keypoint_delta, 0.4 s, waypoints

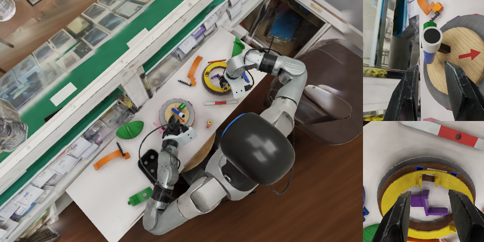R 187 854 367, 0 100 1, -94 0 -33, 37. L -25 808 206, 13 42 90, 46 77 -43, 24. Camera 919, 0 97 24, 100 0 0

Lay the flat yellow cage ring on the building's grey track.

R501523499505500501496500499 L500500500498496502502503498
